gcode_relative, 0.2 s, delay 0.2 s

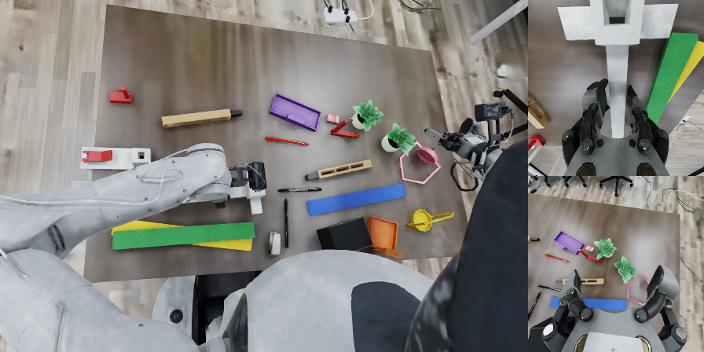R 434 -469 267, 82 16 -56, 19 -98 0, 121. L 298 97 54, 2 -25 -97, -100 -8 0, 30. Camera 141 208 875, 24 -26 -94, -6 -96 26

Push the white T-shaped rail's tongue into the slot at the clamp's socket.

T2 G91 G1 X23.4 Y-8.3 Z12.2 A0.1 B0.2 C-1.1 S0.0
